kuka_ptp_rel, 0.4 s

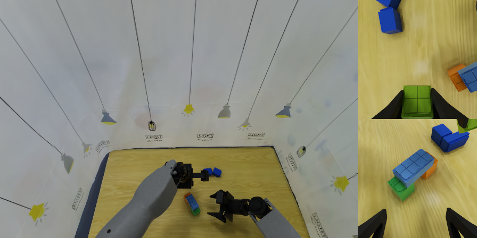R joints 14 -27 21 91 9 -3 50, 369 -92 74, 20 77 -61, 97 -26 -1, 69. L joints 7 19 -38 -92 -50 28 62, 473 7 115, 21 -30 -93, -97 4 -23, 31. Torso joints -104. Base. Camera 157 60 931, 64 -1 -77, 0 -100 1

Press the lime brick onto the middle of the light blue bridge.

R: GRIP(69.7)
L: PTP_REL {A1 -9.32, A2 -0.98, A3 8.92, A4 -3.87, A5 10.53, A6 -4.63, A7 -8.34}
L: GRIP(0.0)
